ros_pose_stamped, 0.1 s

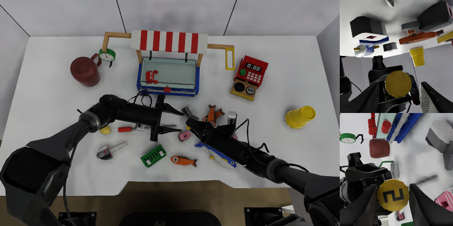R 305 -72 90, 57 78 -26, -12 -23 -97, 34. L 314 -30 94, -10 -92 -37, 96 -18 20, 44. Camera 127 2 757, 31 -1 -95, -2 -100 0
right_pose: {position: {x: 0.3050, y: -0.0719, z: 0.0902}, orientation: {x: -0.759, y: 0.232, z: -0.201, w: 0.574}}
right_gripper: {position: 0.0340}
left_pose: {position: {x: 0.3139, y: -0.0301, z: 0.0936}, orientation: {x: 0.672, y: 0.485, z: -0.373, w: 0.417}}
left_gripper: {position: 0.0442}

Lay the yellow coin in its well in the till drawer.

right_pose: {position: {x: 0.3050, y: -0.0719, z: 0.0902}, orientation: {x: -0.759, y: 0.232, z: -0.201, w: 0.575}}
right_gripper: {position: 0.0277}
left_pose: {position: {x: 0.3116, y: 0.0053, z: 0.1054}, orientation: {x: 0.698, y: 0.480, z: -0.340, w: 0.409}}
left_gripper: {position: 0.0450}
